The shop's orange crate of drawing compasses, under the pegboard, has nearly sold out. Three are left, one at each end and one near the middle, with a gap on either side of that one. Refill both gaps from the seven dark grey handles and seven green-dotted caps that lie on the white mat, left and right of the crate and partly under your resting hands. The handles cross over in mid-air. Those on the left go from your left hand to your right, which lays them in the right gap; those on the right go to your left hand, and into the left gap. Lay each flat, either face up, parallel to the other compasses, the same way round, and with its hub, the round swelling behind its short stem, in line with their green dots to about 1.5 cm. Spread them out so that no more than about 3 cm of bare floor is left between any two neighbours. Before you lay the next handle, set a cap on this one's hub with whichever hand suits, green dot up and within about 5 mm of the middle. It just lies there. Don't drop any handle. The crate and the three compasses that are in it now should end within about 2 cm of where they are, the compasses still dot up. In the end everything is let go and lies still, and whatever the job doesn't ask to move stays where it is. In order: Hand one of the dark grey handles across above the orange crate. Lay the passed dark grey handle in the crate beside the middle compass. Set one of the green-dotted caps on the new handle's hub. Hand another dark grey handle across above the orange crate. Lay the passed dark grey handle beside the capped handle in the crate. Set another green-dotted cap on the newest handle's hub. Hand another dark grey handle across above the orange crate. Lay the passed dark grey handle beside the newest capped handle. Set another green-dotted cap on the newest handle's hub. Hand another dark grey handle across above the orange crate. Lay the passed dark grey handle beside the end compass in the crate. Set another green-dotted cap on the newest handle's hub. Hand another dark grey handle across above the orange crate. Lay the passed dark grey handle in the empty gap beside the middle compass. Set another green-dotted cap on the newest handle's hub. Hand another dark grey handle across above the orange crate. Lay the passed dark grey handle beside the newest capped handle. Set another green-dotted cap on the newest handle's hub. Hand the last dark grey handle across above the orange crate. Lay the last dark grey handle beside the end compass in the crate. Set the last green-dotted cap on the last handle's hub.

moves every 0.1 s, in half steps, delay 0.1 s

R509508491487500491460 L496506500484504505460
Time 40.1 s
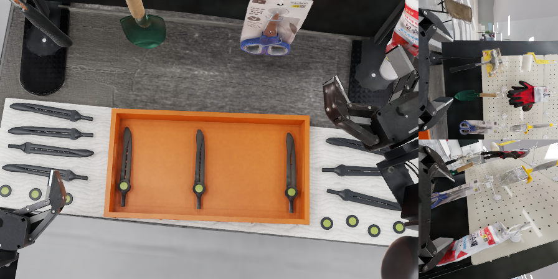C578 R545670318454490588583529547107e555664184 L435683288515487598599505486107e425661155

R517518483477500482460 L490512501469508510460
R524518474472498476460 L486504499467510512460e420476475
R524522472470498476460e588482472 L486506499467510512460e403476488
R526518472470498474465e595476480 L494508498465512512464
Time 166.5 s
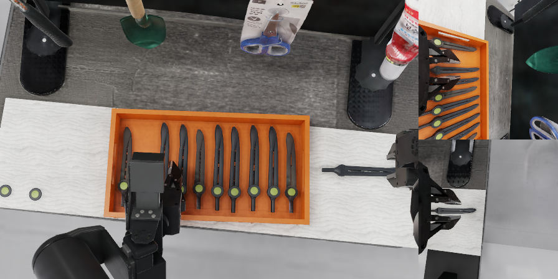C578 R575724288501600505498505400026e591639206 L479725286505575566600501491029e411661201

L456446505485528513500
L440464502483528511500
L430484497481528513500
L430488499483526513500
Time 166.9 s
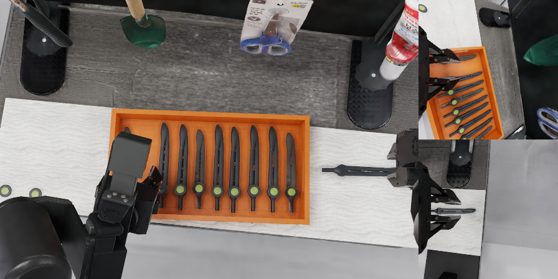C578 R575724287501600505498505400026e591639206 L469719284510585552595507470030e400654209

L430492497481526513500
L430492497481528513500
L428494499481528513500
L427496495481526513500
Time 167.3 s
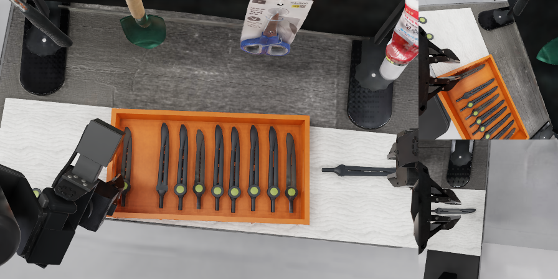C578 R575724287501600505498505400026e591639206 L455718282512593536586508449030e391645216

L427496495481526513500
L427496495481528515500
L426498497481528515500
Re508492501 L432500497481526513500
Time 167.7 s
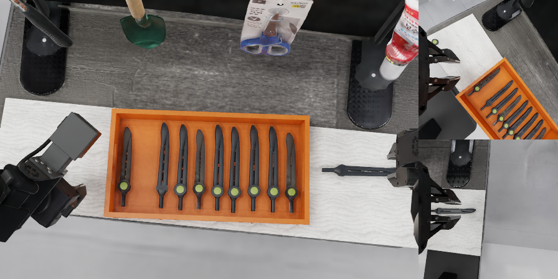C578 R575724287501600505498505400026e591639207 L441719279510598518573506432030e386637222

Re508492501 L454500499489516511500
R504498502 L466508500493512509500
L470516496490514507500e496468524
L466516498491514509500e496466524
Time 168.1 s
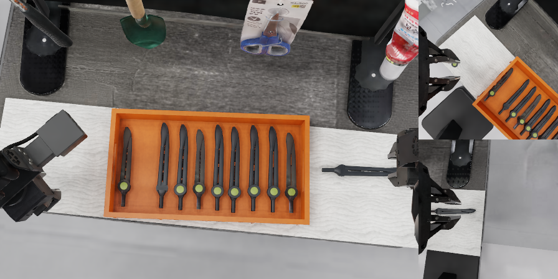C578 R575724288501600505498505400026e592638207 L433721277506599508564503423030e385630226

L470510502492512507500
L482504503496506504500
L486506503498504504500
L488508501496506502500
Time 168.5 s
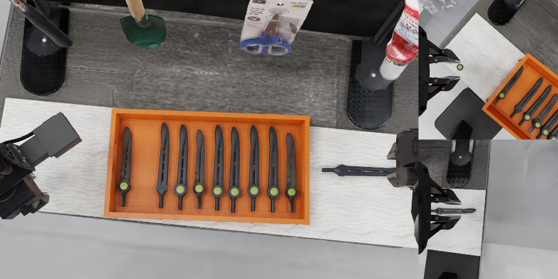C578 R575724287501600505498505400026e592638207 L429722277502600504559502420030e384627229

L488510499496506502500
L488510501496506504500
L488510501496506504500e505484516
L490508503496506502500e503484516
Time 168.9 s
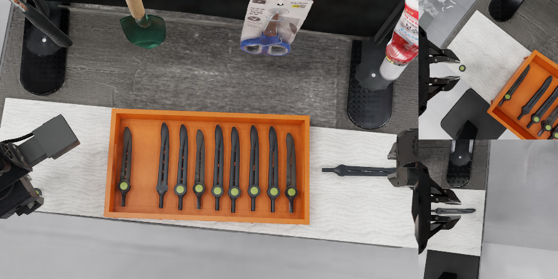C578 R575724287501600505498505400026e592638207 L427724276501600500556500417030e385625231

L490502505
L496500504
hold
hold
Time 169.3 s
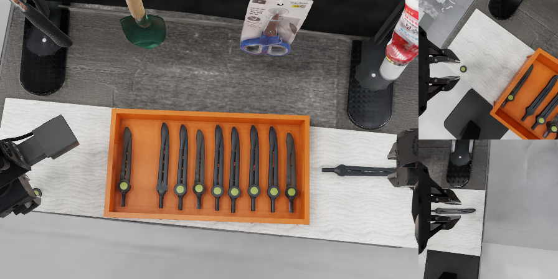C578 R575724287501600505498505400026e591638207 L426725277500600499555499416030e386625232

R500518498498500502500 L500518502
R500538498494500502500 L500538502
R496544498492500501500 L498546496
R490538501494500500500 L498542494
R490530503 L498534496
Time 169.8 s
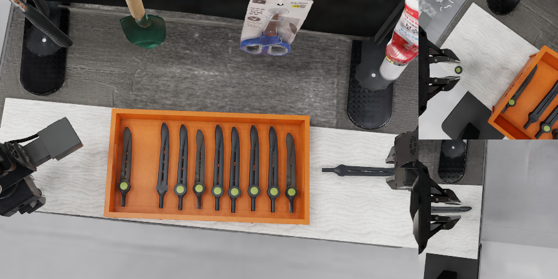C578 R575732287501600501497501400026e588640209 L426732277500600500554500416030e388627232

R492526501 L498528496
R494518500 L498520496
R494512500 L498514496
R494506500498500502480 L500508498500500500482
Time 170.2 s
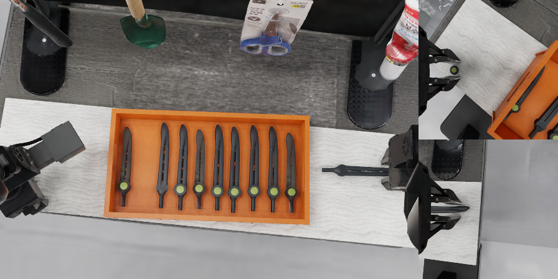C578 R575736287501600501497501400026e585641211 L426736277500600500555500416030e389628232

R494502500498500502480 L500504498500500500482
R496500502500498500487 L500504496500500500487
R494500500500498500494 L500506494500500500493
R494500500500500500494 L500506494500500500493
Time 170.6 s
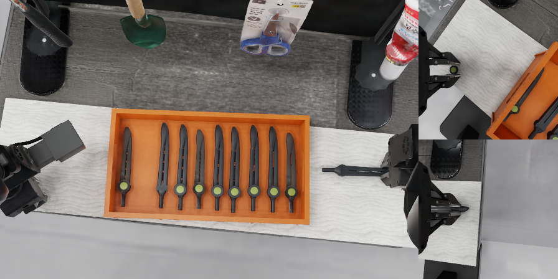C578 R575736287500600500497500400013e585641212 L426736278500600500555500416020e389629232

R496500500500500500494 L500506494500500500493
R498492500 L500492494
R498484500 L500476494
R502468502506500500490 L500456498500504500490
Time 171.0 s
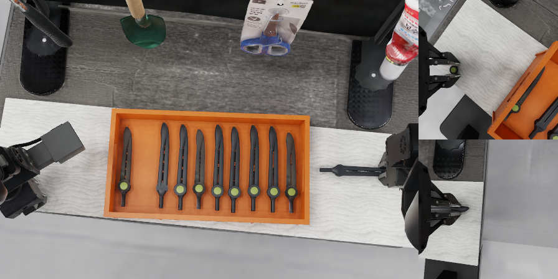C578 R574735287500600500497500400013e586640210 L426734276500600499555499416020e388627232

R506456502514500499490 L502442506
R508458499516490499490 L518442505500508500490
R508466495514480499490 L532444506502510500490
R508472497514470501490 L553462506502512498490
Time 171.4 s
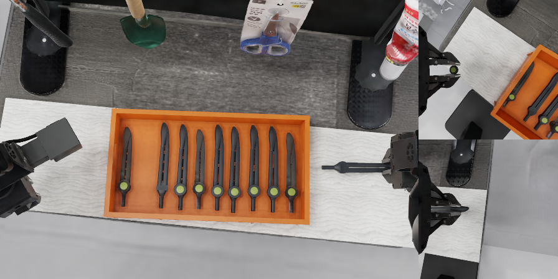C578 R573727288499599510505510401013e592638206 L428723277500600499551500414020e387624233

R508474497514466501490 L563480508502512498490
R510476495510466499490 L571492505500512500490
R506478496510464499490 L568498503500512500490
R504478498510464499490e521484485 L567500506500512500490
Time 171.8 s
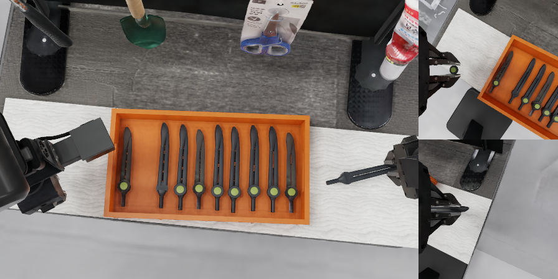C578 R573722287494598518531519407013e599634202 L442721278501600500543499410020e393625238

R506476498508464499490e519484489 L563500506500510500490
R498482494506464504490 L567498506500510500490
R496484494506464502490 L564500504500512500490e552492531
R493488492504466502490 L564500504500512500490e552488531
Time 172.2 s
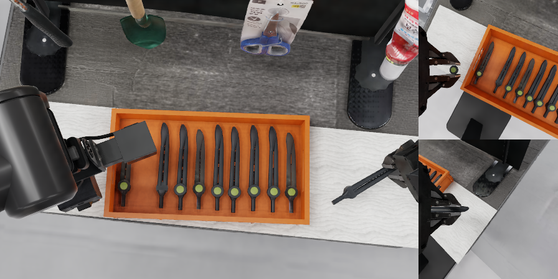C578 R571718286487597520555524420013e602631200 L455721278501600499536499407020e403626243

R489492493502464504490 L561498510502510502490
R498496498500480502490 L565500508502510502490
R506496504 L560502504500510500490
L536500504500508500490
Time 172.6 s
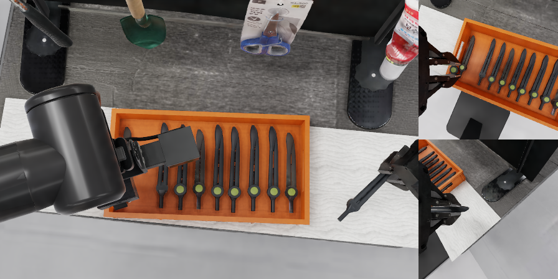C578 R569717285482597519566526429013e603629202 L468721279500600499529499404020e413625247

L528502506502506500490
L528506504502504502490
L532508500500506500490e535488514
L524508500e527484512
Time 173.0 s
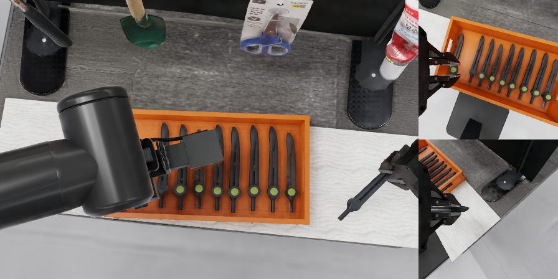C578 R569717285482597519566526429013e603629202 L475722279501600499525499403020e419625248

L507502508
L508502505
L512504503500502500490
L514506501
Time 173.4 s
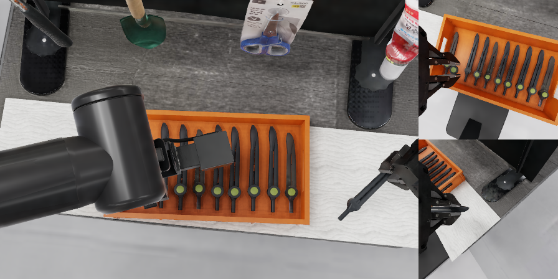C578 R569717285482597519566526429013e603629202 L477723280501600500524499403020e423624250

L512506501500504502490
L512506501
L510504501
L504502504
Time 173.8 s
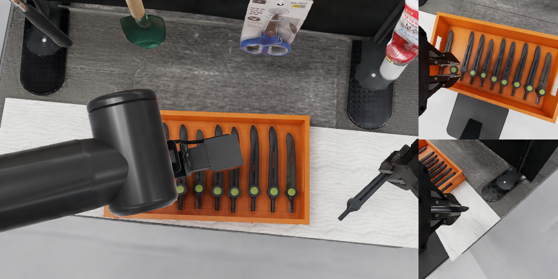C578 R569717285482597519566526429013e603629202 L479724280500600499523500403020e426624250

hold
hold
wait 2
L500516500
L500532500
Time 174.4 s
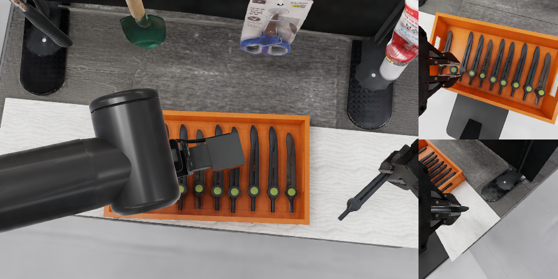C578 R569717285482597519566526429013e603629202 L480724281500600500522500403020e427625250

L498540496
L498536496
L498524496
L498518496
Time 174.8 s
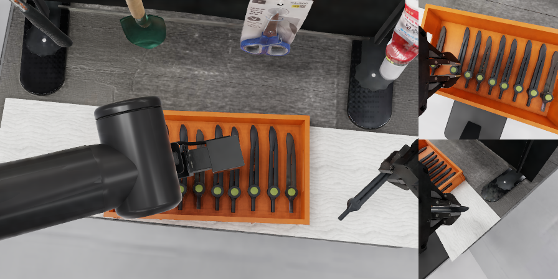C578 R569717285482597519566526429013e603629202 L479731280500600500523500403020e429627249

L500512498
L500508498
L500504498
L500504498
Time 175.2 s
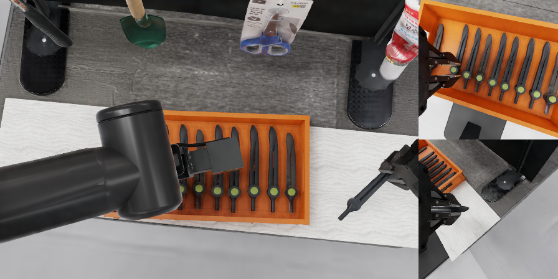C578 R570717285482597519566526429013e603629202 L479732280500600500523500403020e430628248

L500504498
L500502496
R484500501
R470500502
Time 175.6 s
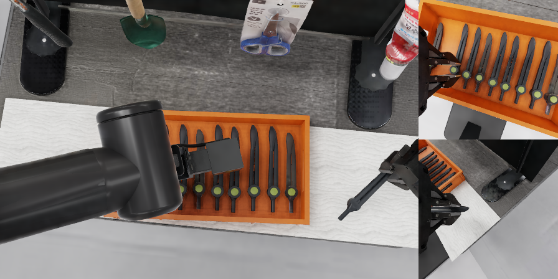C578 R570717285483597519565525429013e602629202 L479733280500600500523500403020e430628248

R446500502 L500500500500500498514
R436502502 L500502500500500498511
R426502503 L500500500500500500509
R424500501
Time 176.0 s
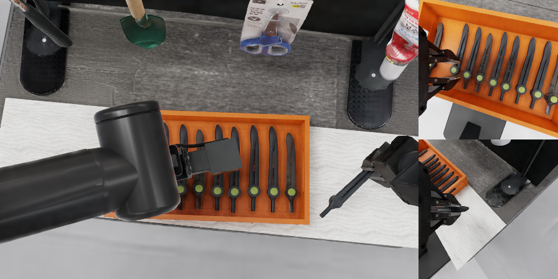C578 R560717286483597519565525428013e600632203 L479733280500600500523500403030e429628248

R422500501 L502490500
R422500503 L500482502
R422500503 L502466504504498498500
R422498503 L500456504506496496500e466494500
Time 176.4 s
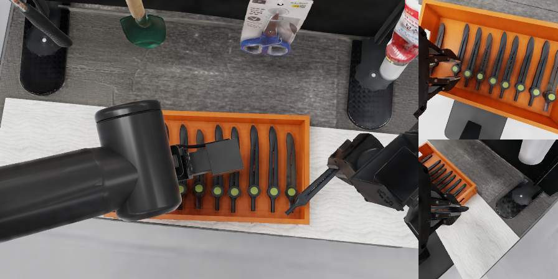C578 R546717287483597519565525429013e595636206 L479730280500600500523500403030e426628248

R422498503 L506456502515492485500
R422498503e461530511 L508462497522486476500
R422498503e457530511 L507470485522482472500
R420498503 L511470485522482472500
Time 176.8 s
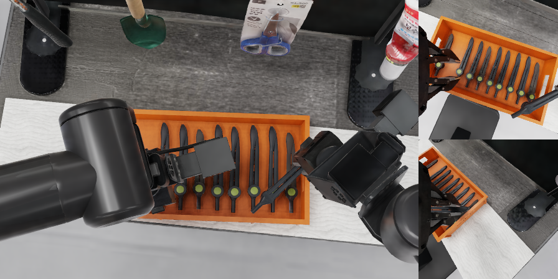C578 R533717288483597519566525429013e588640209 L480721281513598516532511406030e414630244

R422498503 L515472481522484472500
R424498503 L517472481524484472500
R426496505 L516476477524484474500
R430496505 L514480477520484477500
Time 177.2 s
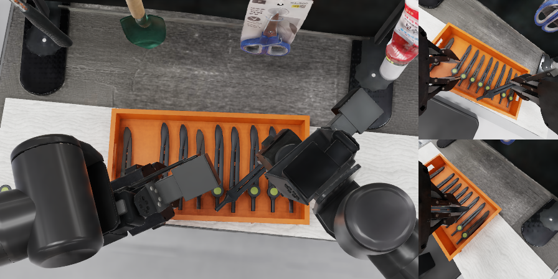C578 R519717289483597518565525429013e580644212 L484715279527589537547521414030e401636234

R450498503 L511490481513490485500
R460498503 L507490487511492487500
R464498502 L509486489513492485500
R460498503 L507490487511492487500
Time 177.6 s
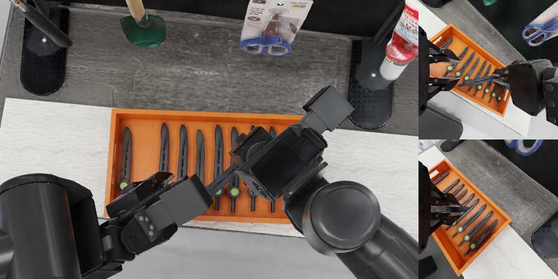C578 R511716289483597519565525429013e575645214 L486712277534581548555524420030e396640227

R466498502 L507492487509494489500
R480498501 L504494494506496494500
R482498501 L502496494506496494500
R484498501 L506490496509494491500
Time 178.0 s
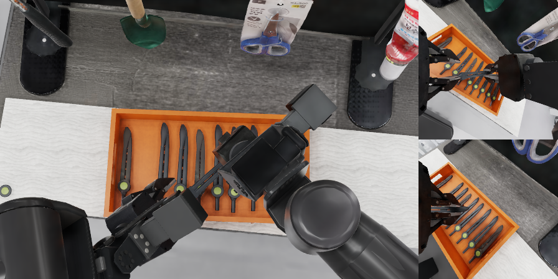C578 R507716290482597518565526429013e571646215 L487710275537576554560525424030e393641223

R478498501 L505492490509494491500
R480498501 L507494489507494491500
R480498501 L505494490507494491500
R484498501 L505494492506496494500
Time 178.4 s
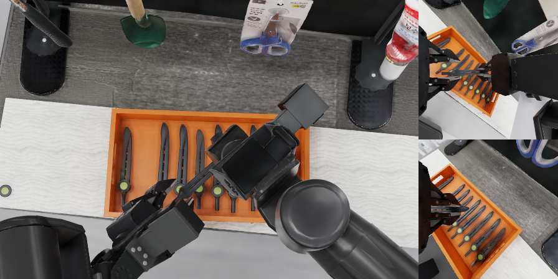C578 R504716290482597518566526429013e570646216 L488708275539570561565526429030e392643220

R490500501 L501500492
R494500500
hold
R496498500
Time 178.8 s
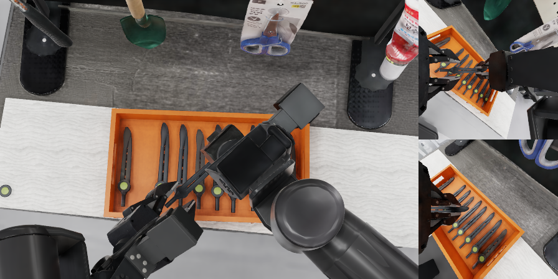C578 R503716290482597518566526429013e569647216 L488708274539569561566526429030e391643219

R496498500
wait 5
L509512513
L520522527
L522526533
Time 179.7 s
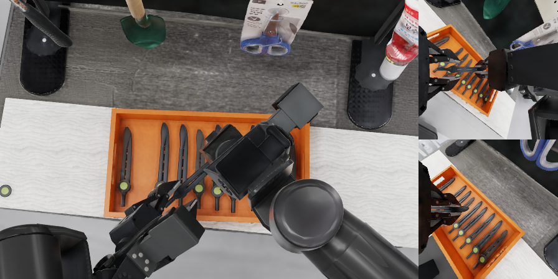C578 R502716290482597519566526429013e569647216 L490710276539569561566526429030e393644220

L520522533
L516520527
L514516523
L509512515
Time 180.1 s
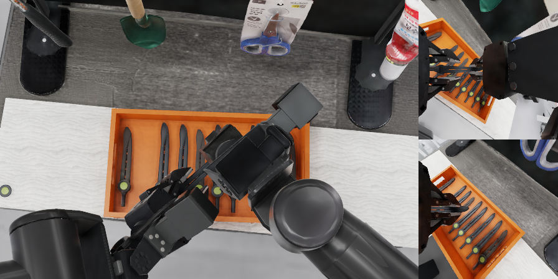C578 R502716290482597519566526429013e569647216 L494714281539569561566526429030e398646222

L507508512
L502504506500498500475
L500500504500498500475
L500500502500500500484
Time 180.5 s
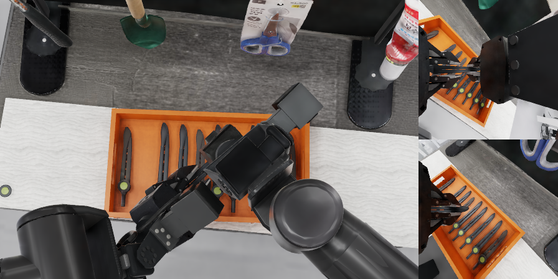C578 R502716290482597519566526429013e569647216 L495715282539568562566526430013e400647222

L502500502500500500494
L502500502500500500494
L502500502500500500494
R500500498500500500519 L500500500
R500500498500500500520
R500500500500500500516e507492508
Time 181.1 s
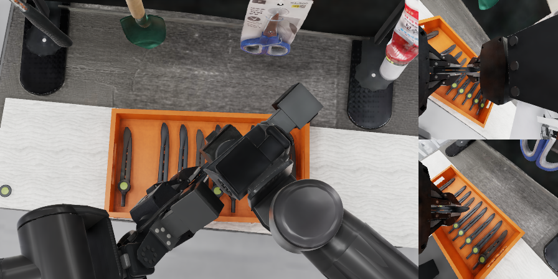C578 R502716290482597519566526429026e569646216 L495715282539568562566526430013e400647222

R502502500500500498505e507492508
R517490509 L490502497498496498490
R525482514 L477504491498490496490
R545478509 L468506496498478494490
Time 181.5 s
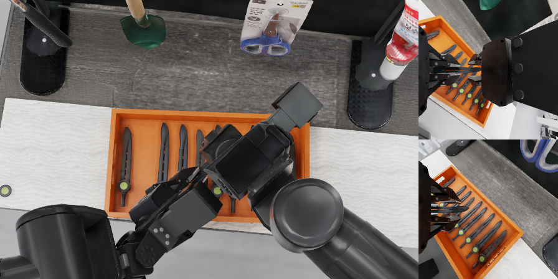C578 R504715291483597518566525430031e571645217 L493715282538568563569525432013e399647221

R558480500 L466510502495470490490
R569488485 L466512508495466488490
R571494475 L461516511493466490490
R570498469 L464516508493466490490
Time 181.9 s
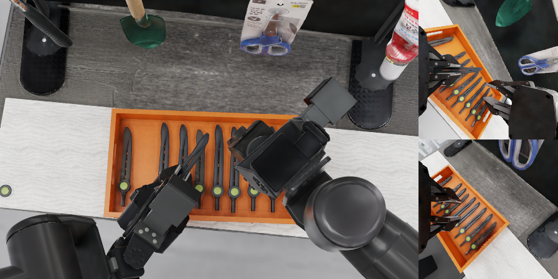C578 R516711289483597519566526430031e580643213 L486717283528568568584517448013e398650215

R570498469 L465514510495466488490e508522463
R570498469 L465516510495466488490e510522463
R570500469 L463516511493464490490
R570500467 L465514510493464490490
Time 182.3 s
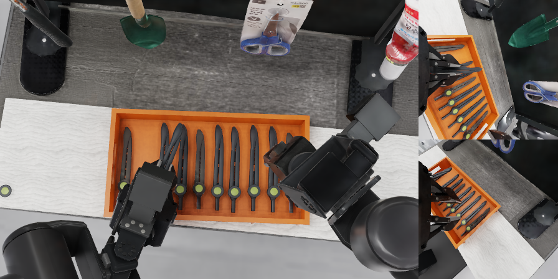C578 R529710283482597519566526430031e590639206 L479719286516569571595509470012e399654210

R566500470 L469512510495468490490
R545500479 L478512503498480494490
R535500482 L482510503498484494490
R531498482 L480508505496482494490
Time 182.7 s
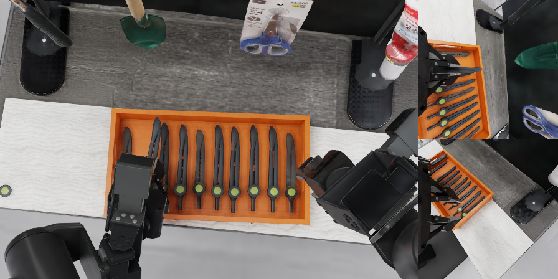C578 R538710279483597519566526430031e598636201 L475721288508569572599503486012e401656206

R535500484 L480508505496482496490
R527500486 L484506505498486496490
R515500491 L490504501500492498490
R514500493 L494504498
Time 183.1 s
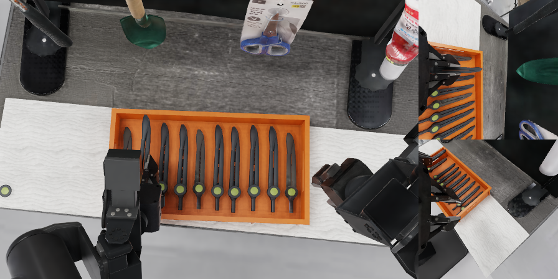C578 R544709277483597519566525430031e601634198 L472722289503570571600500496012e402657205

R511500491 L498502498
R515500491
R513502491
R514500493
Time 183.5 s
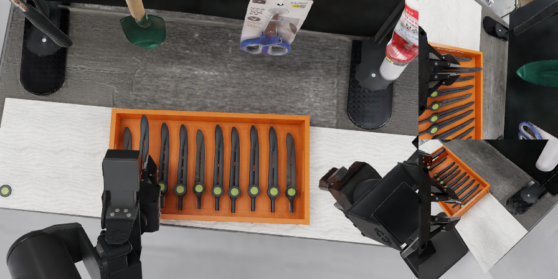C578 R546709276483597519566526430031e603632197 L472722289503570571600500496012e403657205

R511500491
R508500493
R504502496
hold
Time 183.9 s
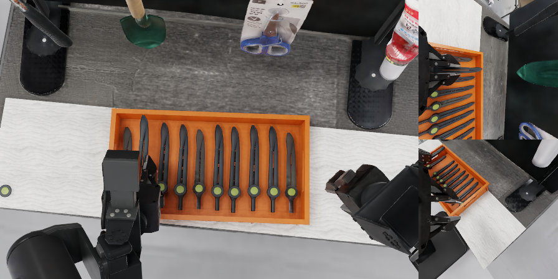C578 R548709275483597519566525430031e604631196 L472722288503570571600500496012e403657204

hold
L498518500
L500534500
L502542494
L504536494
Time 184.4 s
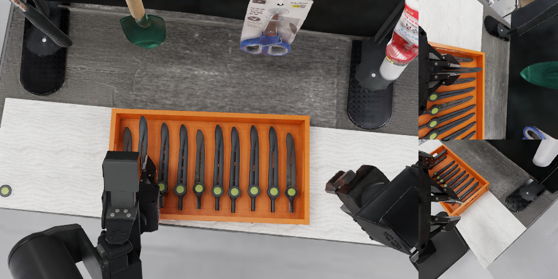C578 R548709275483597519566526429031e604631196 L472727289502570571600500497012e404658204

L502530496
L502526498
L502518500
L502510498
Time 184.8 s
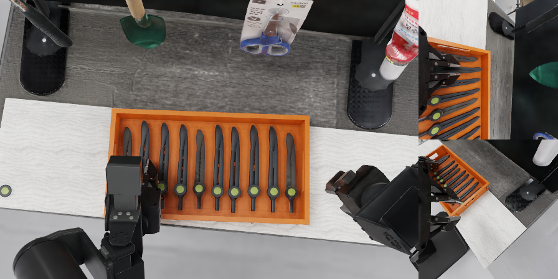C578 R548709275483597519566526429031e604631196 L471732288502570571600500497012e406659204

L504504500
L504502500
L504500500498500500514
L504502498498500500508
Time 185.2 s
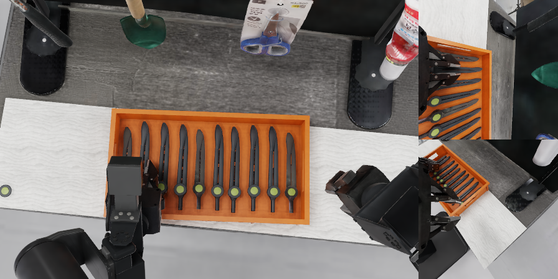C578 R548709275483597519566525429031e604631196 L471732288502570571600500497013e406659203

L504500498500502498506
hold
L498492500
L500484500
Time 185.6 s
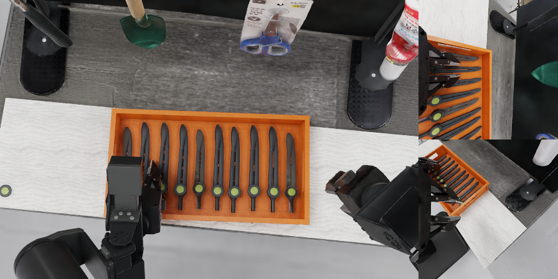C578 R548709275483597519566525429031e604631196 L472732288503571571600500496020e406659204

L500466502500500500511
L500454502498502500511
L494440504492512505507
L484434503485522509500
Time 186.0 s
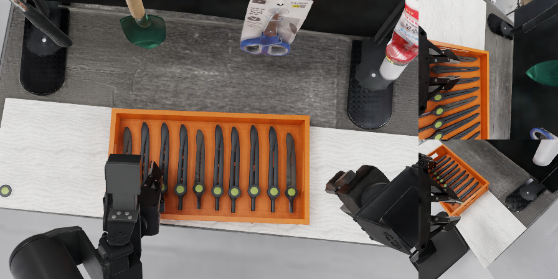C578 R548709275483597519566525429031e604631196 L471726286504574567600502492030e401656205

L462444507485526509500
L444460506485526509500e445458524
L432482501483524511500e449458517
L434486500485524511500
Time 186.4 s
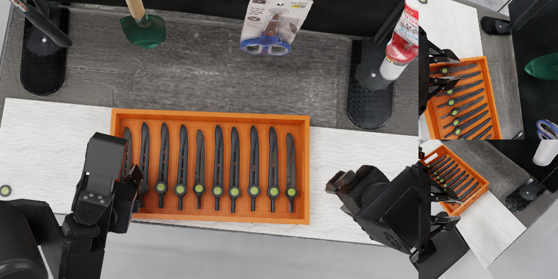C578 R548709275483597519566525429031e604631196 L462719285510583554596506473030e391648211

L432492499483524511500
L432492497483526511500
L430494499483526511500
L430496497483524513500
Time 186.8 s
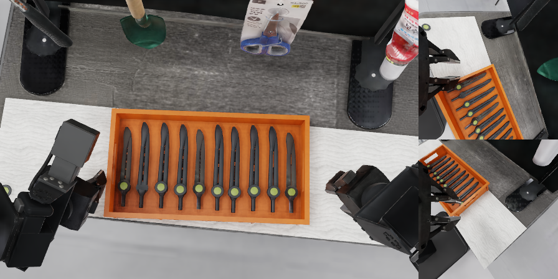C578 R548709275483597519566525429031e604631196 L448718283512591540588509454030e384639215

L430496497483524513500
L430496497481524511500
L428496499481524513500
L430494499483524513500
